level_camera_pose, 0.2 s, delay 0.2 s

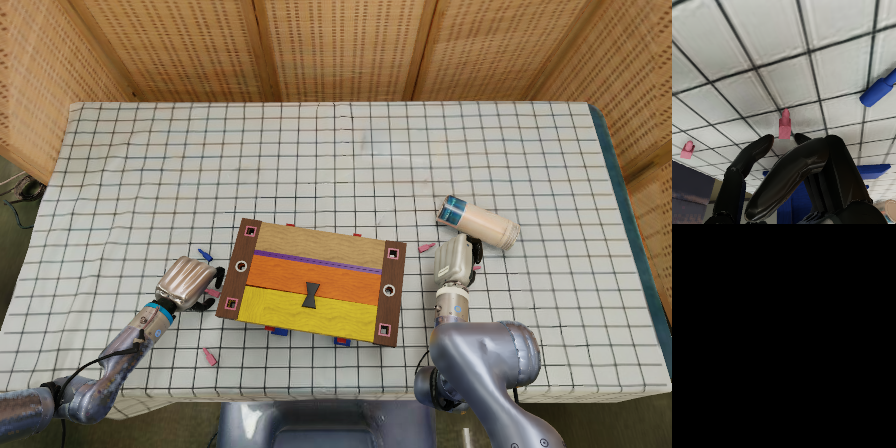R 279 813 231, 43 90 4, -16 4 99, 22, tips -21 100 107, -40 121 134, -40 85 90, -52 87 72, -66 87 59. L -265 834 178, 47 87 -15, 32 0 95, 22, tips 15 97 108, 39 117 135, 33 85 81, 45 87 64, 61 89 53. Camera 850, -1 93 38, 100 1 0
R570703308543590504484504599022t500500500i500500500m500500500r500500500l500500500 L434708294547587485532500595022t500500500i500500500m500500500r500500500l500500500

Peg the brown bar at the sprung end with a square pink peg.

R570703308543590504484504599028t500500499 L434711295547587485531499595028t500500499i500499500
